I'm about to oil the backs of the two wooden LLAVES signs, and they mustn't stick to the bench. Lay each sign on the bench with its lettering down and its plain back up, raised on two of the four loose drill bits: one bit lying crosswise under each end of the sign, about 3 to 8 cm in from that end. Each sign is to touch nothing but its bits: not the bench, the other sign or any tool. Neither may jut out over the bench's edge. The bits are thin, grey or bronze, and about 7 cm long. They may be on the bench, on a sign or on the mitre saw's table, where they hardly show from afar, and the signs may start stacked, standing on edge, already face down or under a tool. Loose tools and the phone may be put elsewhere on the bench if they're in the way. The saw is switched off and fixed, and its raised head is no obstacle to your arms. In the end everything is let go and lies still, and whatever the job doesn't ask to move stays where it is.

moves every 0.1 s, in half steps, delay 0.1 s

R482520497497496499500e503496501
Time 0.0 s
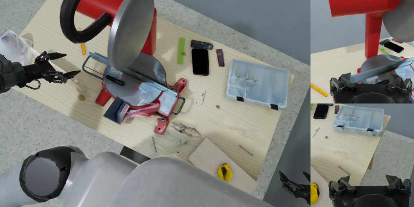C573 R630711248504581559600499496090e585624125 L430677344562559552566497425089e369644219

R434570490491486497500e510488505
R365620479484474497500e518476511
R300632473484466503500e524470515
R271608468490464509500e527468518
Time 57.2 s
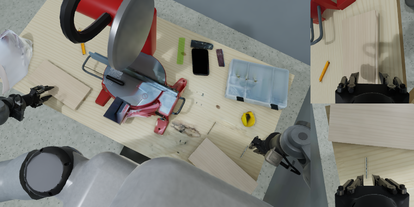C573 R606735269500600500420500559023e629626187 L378748341536575556459566437051e363630233

L490496489e498482501
L492496490
L496494493
L496490493
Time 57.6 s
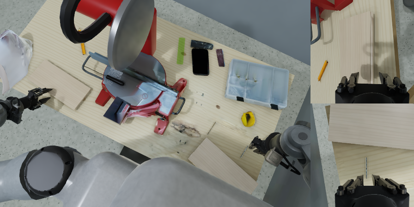C573 R606735269500600500420500559023e629626187 L376748338535575556459566437051e363628233

L497490497
L500480500
L501470502
L500464500
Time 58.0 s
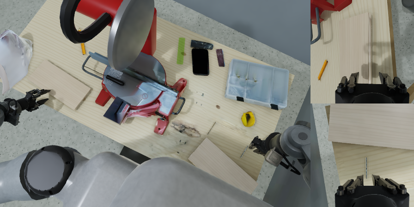C573 R606735269500600500420500559023e629626187 L375745336535575556459566437051e363627231

L502464499
L502468499
L505478503
L506488506
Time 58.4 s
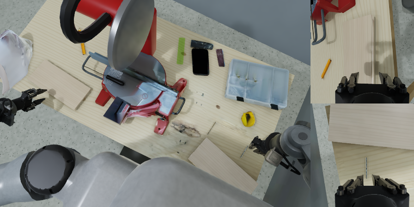C573 R606735269500600500420500559023e629626187 L374741335535575556459566437051e364624228

L508492506
L506494506
L506494506
L504494507
L504494507
L504494507
L504494507
L504494507
L504494505
L503496503
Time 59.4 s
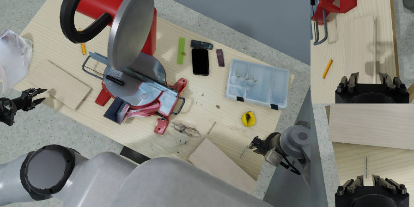C573 R606735269500600500420500559023e629626187 L375740335536575556459566437051e364624228

hold
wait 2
L526484523503502497500e497498511
L599446577508514491500e491492543
L707398630513530481500e483488588
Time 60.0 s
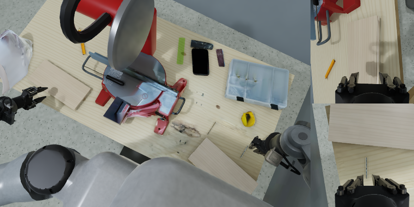C573 R606735269500600500420500559023e629626187 L381736341539573556460569439051e363623232

L665420593510524486500e488492567
L723406570508532480500e491492581
L818372545501546472500e495492620
L770390533505542475500e498498597
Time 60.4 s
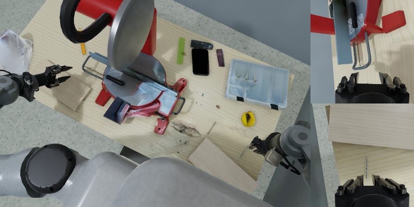C573 R606735269500600500420500559023e629626187 L431714360563561548459578453051e361622248

L768394463501544477500e507502592
L807380401491552471500e517506615
L751396411496546476500e513508592
L681420384492540484500e517510572
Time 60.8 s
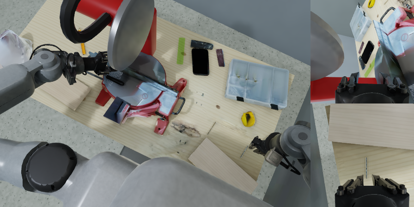C573 R606735269500600500420500559023e629626187 L484692348584549524461585464051e363623270

L665422368487538485500e522512573
L647424372492538484500e520514567
L553472443498516494500e508504525
L509496489
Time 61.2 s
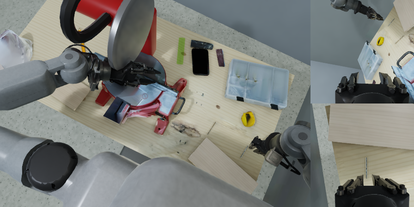C573 R606735269500600500420500559023e629626187 L507681328590542504461586467051e366624280

hold
hold
hold
L504504501498500501500e502502508
L516510503492498501500e509506522
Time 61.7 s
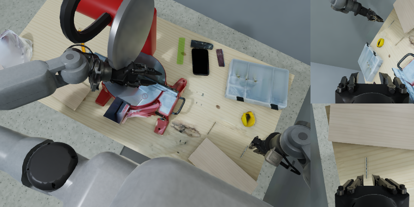C573 R606735269500600500420500559023e629626187 L508681328590543503461586467051e367625282

L530520507484496501500e518514542
L545534508477494501500e529520564
L559548508472494503500e541524581
L571562500465494507500e556528593
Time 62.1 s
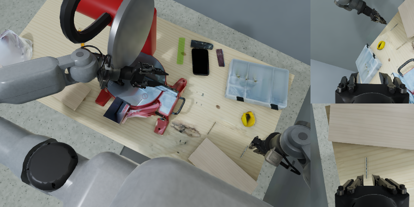C573 R606735269500600500420500559023e629626187 L517686329590543500462579452051e373628293

L578576489461492511500e571528601
L583588477459494516500e585528605
L583602458456496525500e602528605
L581608444457498531500e617526600
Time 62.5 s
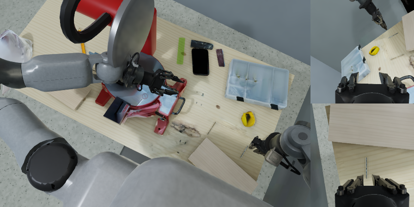C573 R606735269500600500420500559023e629626187 L534703323585552489457555429051e390634313

L572610426459502536500e629522592
L560614415461504542500e638518581
L549608406466504545500e642514567
L533600401471506545500e641510553
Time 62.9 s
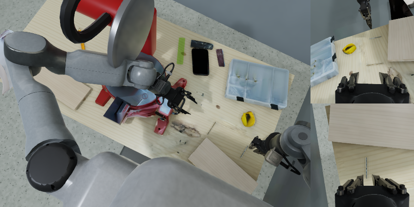C573 R606735269500600500420500559023e629626187 L547725305567568470445519419051e416638330

L518588401475508546500e639506539
L508576409481506544500e630502525
L500562418486506540500e618500514
L491550429491508537500e603498506
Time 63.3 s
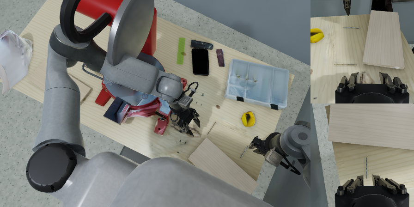C573 R606735269500600500420500559023e629626187 L549740284542579455440487421051e442639336

L491538446495506529500e584496500
L493526465497504522500e561496499
L492516484498502513500e535498497
L497506499e513498500
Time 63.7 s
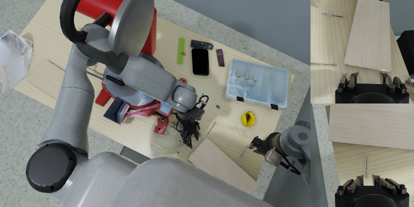C573 R606735269500600500420500559023e629626187 L548746274527583451440474424051e455639336

L499504504
L499502504
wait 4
R501504489499506503500e499500490
R503512459495522510500e492502463
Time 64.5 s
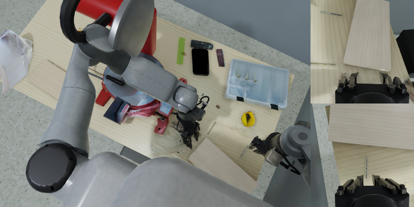C573 R606735269499600500420499560023e628626184 L547746275527583451441474424051e456639336

R507522420492542521500e481504424
R509528387492560532500e465506387
R508528369492576539500e449504363
R506524363494586540500e430500352
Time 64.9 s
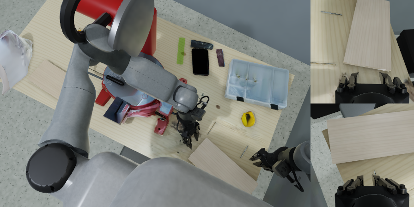C573 R605739251478597499449489585023e622627167 L547746275527583451441474424051e456639336

R504518364495592537500e413498352
R502510379499592536500e399498360
R506502397502586531500e397494380
R511500412502578525500e403492403
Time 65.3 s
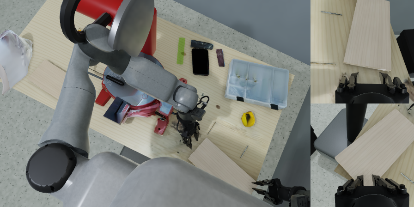C573 R605741228458589519511484598023e607626143 L547746275527583451441474424051e456639336

R509498432502560518500e420492429
R508500453502538512500e446496459
R504500480501516504500e477498482
R501500496
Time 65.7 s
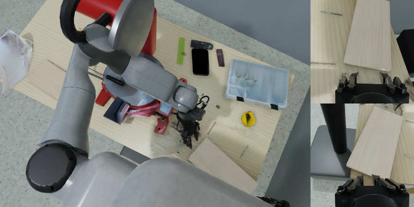C573 R606741219458585532540485591023e595625132 L547746275527583451441474424051e456639336

hold
hold
hold
R500500500500500500476 L500500500500500500460
R500500500500500500476 L500500500500500500460
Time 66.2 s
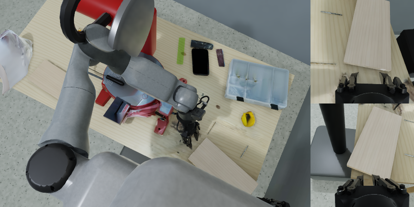C573 R606741219458585532540485591015e595625132 L547746275527583451441474424042e456639336

R500500500500500500485 L500500500500500500460
L500500500500500500477
L500500500500500500491
hold
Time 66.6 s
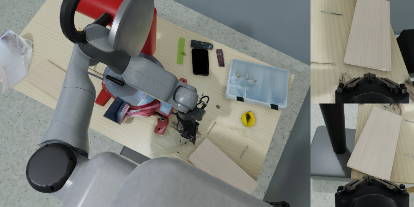C573 R606741219458585532540485591000e595625132 L547746275527583451441474424000e456639336

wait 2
R500512500 L502500499
R502524499
R501532497 L504500499e528468501
R500528500 L506500498e536458501
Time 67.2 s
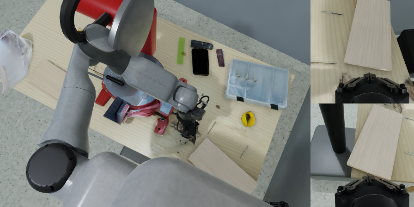C573 R607744219458585533540485590000e596625133 L548746275527583450441473424000e458638336

R495526504 L506512500
R492526509 L506524494
R490526509 L508526487e534498495
R490524508 L509524489e538492494
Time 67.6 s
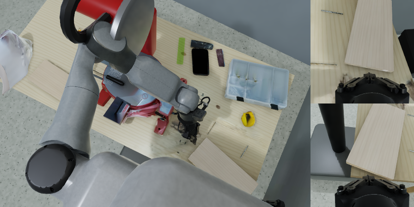C573 R605749220458585533540485590000e599626135 L549749274527583451441474424000e463634336

R493516504 L505516496
R492508509 L509508495
R490502514 L515502487
R490500509 L510500486
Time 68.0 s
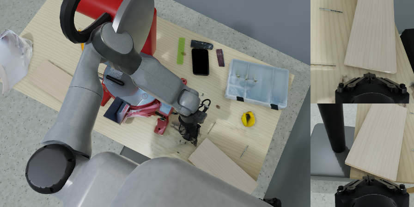C573 R604752221458585532540485590000e600627136 L550752273527583451441474424000e467633335

R490498509 L508496487e520488496
R491496511 L508494485e520484498
R490494514 L508492485
R488492514 L506492481
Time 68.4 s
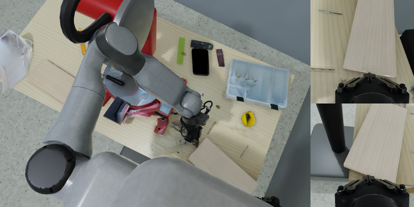C573 R603752222459585532540486590000e600627136 L551751272527584452441475423000e470632335

R488492514 L506492481
R489482518 L508480485
R490470520 L509470489
R490462522 L512460492
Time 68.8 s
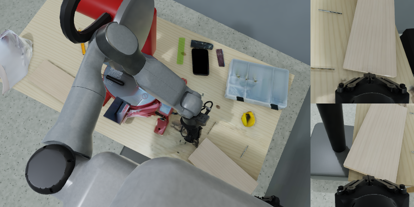C573 R604750223459586531540486591000e600627136 L551750272526584453441475423000e470631335

R490466520 L512462492
R489478518 L511474488
R488488514 L507484483
R485490513 L506488481
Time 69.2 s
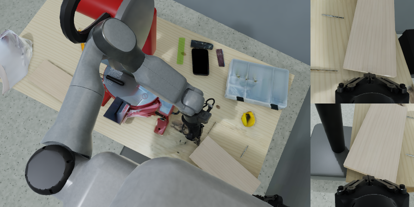C573 R604747224459586531540486591000e599626135 L552746273526584453441475423000e469628335

R485490513 L507490483
R485492513 L510490484
R485492513 L510490484
R485492513 L510490484
R485492513 L510490484
R485492513 L510490484
R485492513 L510490484
R485492513 L510490484
R485492513 L510490484
R485492513 L510490484
R489492525 L511490494
R493492536 L514490504
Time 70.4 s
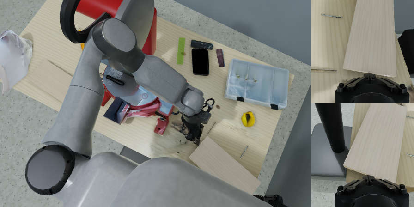C573 R604746224460586531540486591000e600627136 L551746273526584452441474423000e469628335

R497490543504496505500 L516490511499498496500
R498490545504494505500 L516490511
R498492545503494503500 L516490510497498497500
R495492544505496503500 L518490509
